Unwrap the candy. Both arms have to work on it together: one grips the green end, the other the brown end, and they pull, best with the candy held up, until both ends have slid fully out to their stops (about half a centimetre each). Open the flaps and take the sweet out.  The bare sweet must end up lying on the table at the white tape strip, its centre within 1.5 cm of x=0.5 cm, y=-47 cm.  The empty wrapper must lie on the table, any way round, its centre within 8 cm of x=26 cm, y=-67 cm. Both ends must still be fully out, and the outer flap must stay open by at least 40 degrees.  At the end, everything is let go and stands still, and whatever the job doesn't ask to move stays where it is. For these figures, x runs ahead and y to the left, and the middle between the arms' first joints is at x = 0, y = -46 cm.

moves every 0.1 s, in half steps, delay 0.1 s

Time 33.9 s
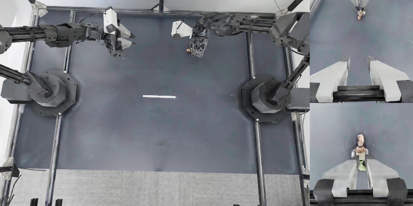C577 R545723367500600500513500599006 L479694361585551511513500401027

R503510494
R503512494
R504512496
R502510496
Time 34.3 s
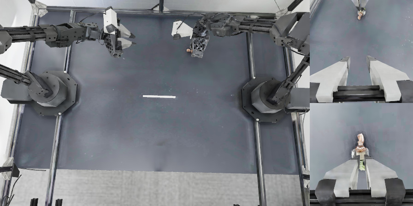C577 R546723367500600500514500599006 L479694361585551511513500401027

R504512496
R503512494498502498508
R503510494498500498508
R503510494498500498511
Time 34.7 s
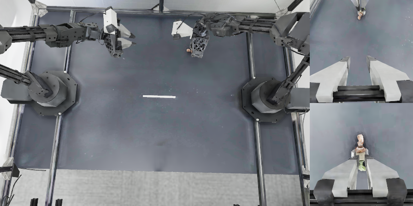C577 R546723367499600500514500599012 L479694361585551511513500401027

R503510494498500498507
R502506496
R502502500
hold
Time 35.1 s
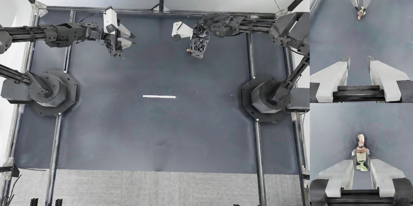C577 R546724366500600499514501599019 L479694361585551511513500401027

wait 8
R498498500
R498498498
R498500498
hold
R500504498
R498504498
R500506498
R500508500
R502510498
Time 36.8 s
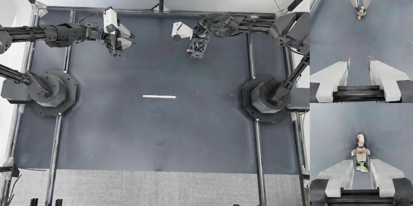C577 R546724366500600500514500599019 L479694361585551511513500401027

R502510498
R502506498
R502504498
R502504496
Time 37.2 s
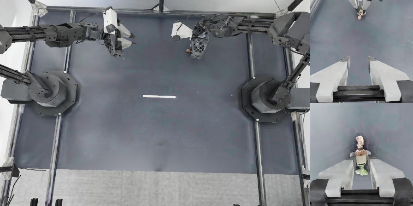C577 R546725366500600500514500599019 L479694361585551511513500401027

R504504498
R504502498
R504502498
R502502498
R502502496
R504502498500502498490
R502502498500500500490
R502502498500500500494
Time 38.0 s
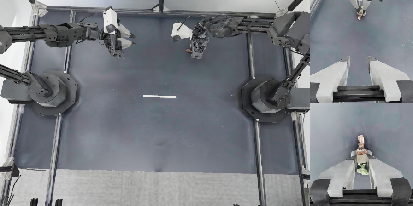C577 R546726366500600500514500599015 L479694361585551511513500401027

R500500500500500500495
R498500500500500500495
R500500500500500500495
R500496502
R500492500
R500478500
R498466502
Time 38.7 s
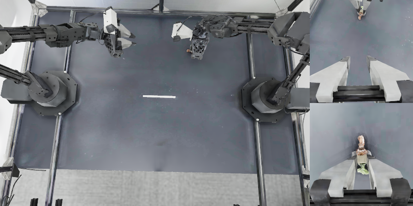C577 R547726366501600499514501599014 L479694361585551511513500401027

R496454502
R491444507
R487454509505500506490
R485468512505500506490
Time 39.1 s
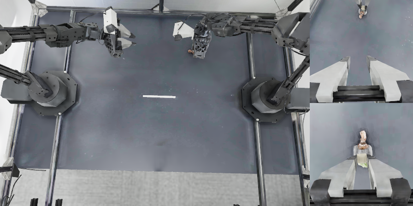C577 R548721365503600498514502599014 L479694361585551511513500401027

R485476512505500506504
R485478512505500506500
R485480512505500506490
R485480510505500506490
